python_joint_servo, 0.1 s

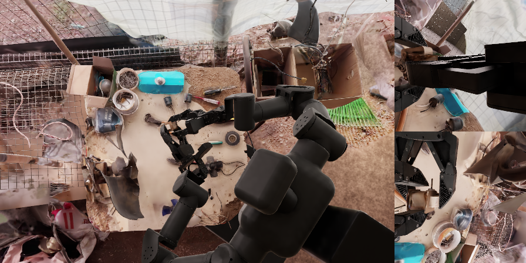R joints -12 -34 34 -136 -7 64 19, 445 -23 151, 56 55 -62, 81 -52 27, 43. L joints 137 141 88 -118 14 38 51, 459 -13 139, 91 -39 -12, -33 -53 -78, 64. Camera 216 101 1418, 10 -13 -99, -80 -60 0
right.servo_j([-0.212, -0.595, 0.595, -2.380, -0.114, 1.114, 0.339])
right.gripper.move(0.043)
left.servo_j([2.395, 2.456, 1.539, -2.060, 0.247, 0.661, 0.888])
left.gripper.move(0.064)

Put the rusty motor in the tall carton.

right.servo_j([-0.212, -0.595, 0.592, -2.378, -0.114, 1.110, 0.343])
right.gripper.move(0.020)
left.gripper.move(0.042)
